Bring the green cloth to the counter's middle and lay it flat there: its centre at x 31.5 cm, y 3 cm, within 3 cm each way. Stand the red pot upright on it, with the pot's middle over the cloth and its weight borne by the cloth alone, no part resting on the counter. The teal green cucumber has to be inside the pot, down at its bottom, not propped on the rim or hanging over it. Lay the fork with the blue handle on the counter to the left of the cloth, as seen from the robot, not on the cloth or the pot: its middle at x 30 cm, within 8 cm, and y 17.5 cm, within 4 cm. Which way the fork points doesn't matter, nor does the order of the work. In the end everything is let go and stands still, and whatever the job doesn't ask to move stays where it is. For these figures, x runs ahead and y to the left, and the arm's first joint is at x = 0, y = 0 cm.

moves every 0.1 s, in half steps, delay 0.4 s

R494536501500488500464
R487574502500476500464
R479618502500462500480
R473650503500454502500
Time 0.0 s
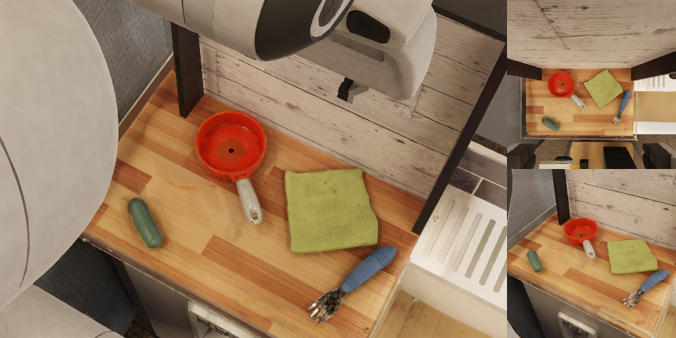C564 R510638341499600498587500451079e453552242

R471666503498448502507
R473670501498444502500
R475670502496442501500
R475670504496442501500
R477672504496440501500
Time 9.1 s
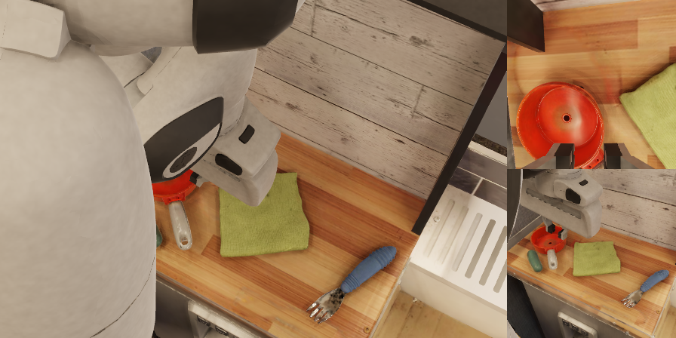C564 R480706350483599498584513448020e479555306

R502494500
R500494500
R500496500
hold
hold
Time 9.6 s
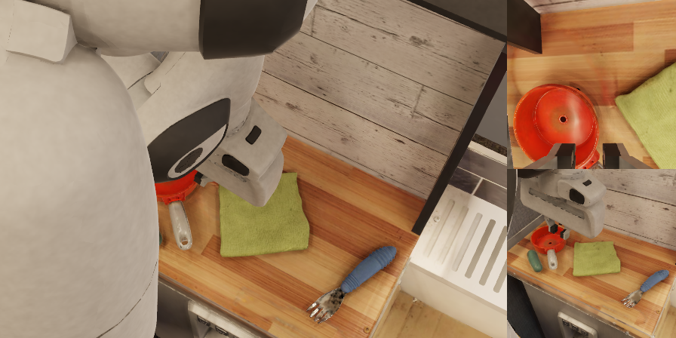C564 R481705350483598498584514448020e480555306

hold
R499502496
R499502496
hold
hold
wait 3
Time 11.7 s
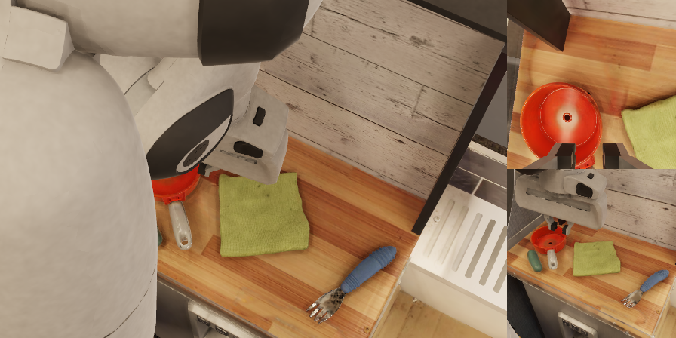C564 R481704352483599499594515471020e480555305

R500562510494502499500
R500554510
R500540512
R502528511
R502520511499502496481
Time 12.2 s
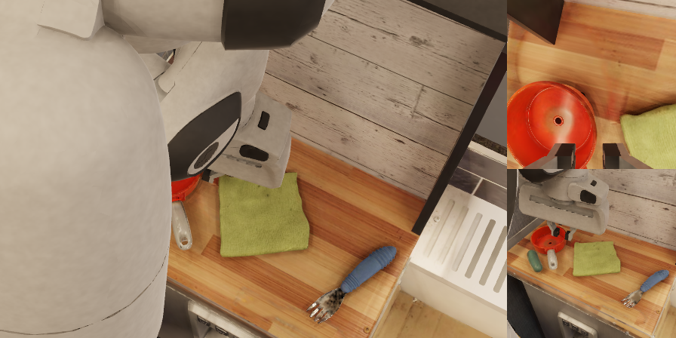C564 R482710351483598495595515473020e483558310

R503516509499502496481
R503514509501502496494
R501514506500502498495
R501514506500502498495
R501490504
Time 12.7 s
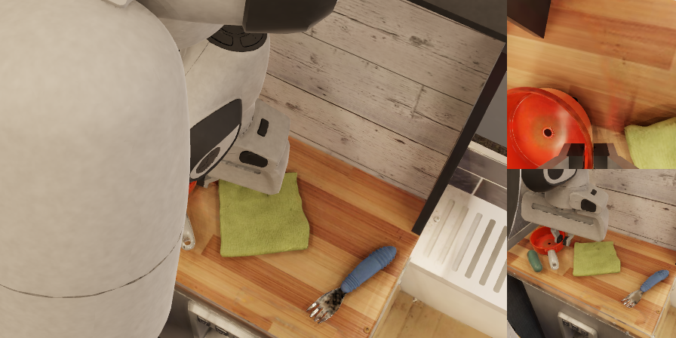C564 R482714352483598494595515473006e485561315

R501466504
R524442492500506498495
R547420478500510498495
R581424454500514498495
R604438431500518500495
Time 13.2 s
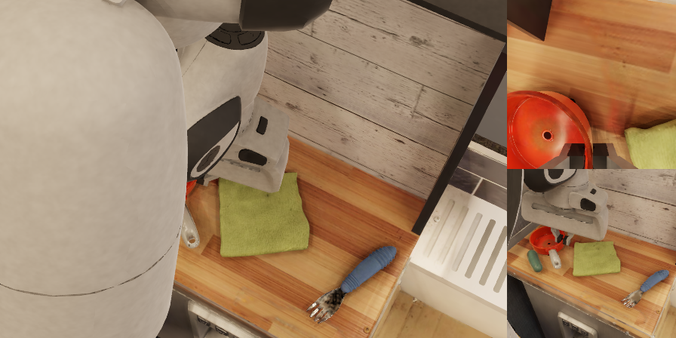C564 R482714352483598494595515473006e485560314

R618460418498518500495
R623478413498518502495
R601498425498516502495
R580514439500512502495
R543514463499506504495
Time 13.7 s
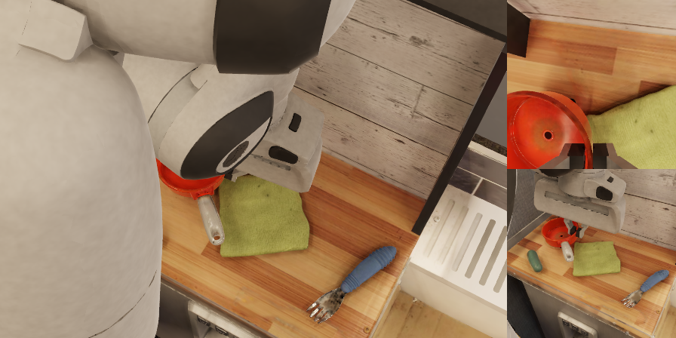C564 R493706349484599496593513465006e484555305

R518512479
R503508492
hold
hold
hold
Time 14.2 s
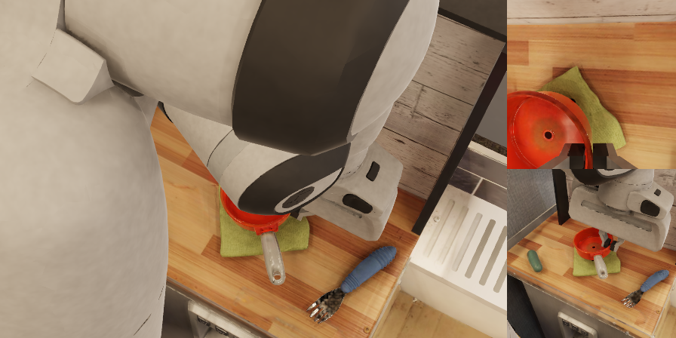C564 R510706337484599496588513455006e490554300

hold
hold
hold
hold
hold
